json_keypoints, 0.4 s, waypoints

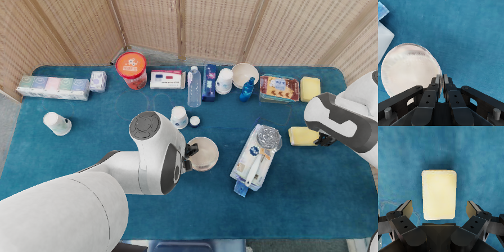R 581 -402 88, 0 -1 -100, -99 -12 1, 85. L 420 53 102, 7 -23 -97, -29 93 -24, 5. Camera 243 21 854, 36 4 -93, 13 -99 1
{"right": {"points": [581.9, -399.8, 208.4, 633.4, -395.2, 88.1, 529.4, -407.9, 88.8]}, "left": {"points": [412.6, 81.3, 218.8, 416.9, 64.5, 99.4, 424.0, 41.7, 105.4]}}

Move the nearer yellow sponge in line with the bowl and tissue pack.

{"right": {"points": [581.0, -398.5, 214.1, 632.6, -393.1, 93.9, 528.7, -405.4, 94.3]}, "left": {"points": [414.3, 73.8, 206.8, 419.6, 55.5, 87.9, 425.3, 36.6, 92.8]}}
